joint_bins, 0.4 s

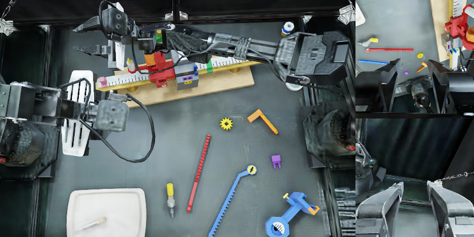R joints -22 36 -24 -63 -20 46, 202 238 274, 5 100 -7, 97 -3 23, 34. L joints -9 -21 13 12 76 0, -2 152 302, 14 -39 -91, 97 -13 20, 38. Camera -171 13 885, 27 -1 -96, -3 -100 0

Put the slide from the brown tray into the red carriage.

148 140 115 167 161 86 132 128 112 126 111 119 114 151
